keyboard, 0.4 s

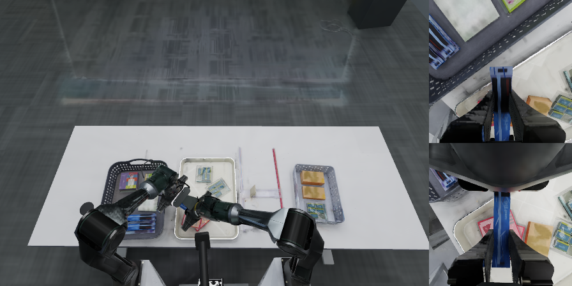R -99 927 283, -35 90 25, 55 -1 83, 19. L -168 932 329, -1 100 1, 55 0 83, 19. Camera 1031, -1 84 54, 100 1 0

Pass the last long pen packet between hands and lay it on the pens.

R> z19 L> w1 x9
